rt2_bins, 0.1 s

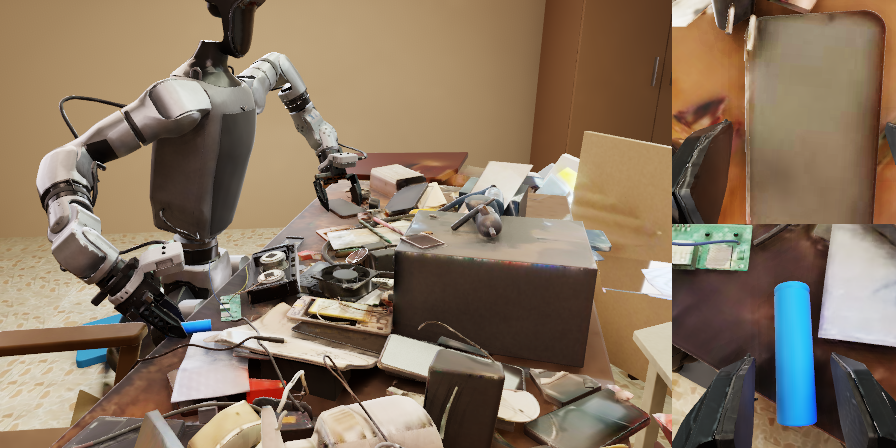R 77 -342 14, 59 32 -74, 47 -88 -1, 36. L 176 290 12, 39 -42 -82, -73 -69 1, 79. Camera 480 -1065 443, -22 92 -33, 97 23 0

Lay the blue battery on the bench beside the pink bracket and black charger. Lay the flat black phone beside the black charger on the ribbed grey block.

0 127 128 128 128 128 127 255 128 128 128 128 128 127 134
